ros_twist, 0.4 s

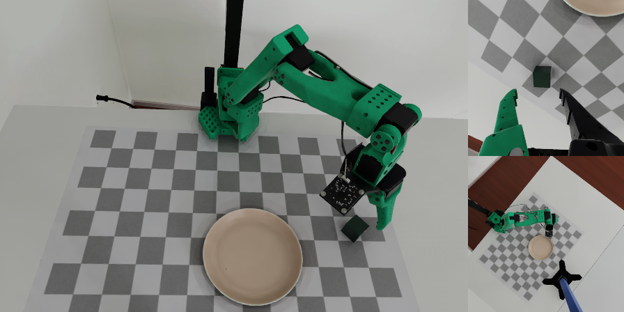R 179 186 65, 5 6 -100, -76 -65 -8, 44. Camera 415 -10 469, -61 4 -79, -3 100 7

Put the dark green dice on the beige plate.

twist: {linear: {x: 0.004, y: 0.015, z: -0.017}, angular: {x: -0.06, y: 0.05, z: 0.01}}
gripper: {position: 0.044}
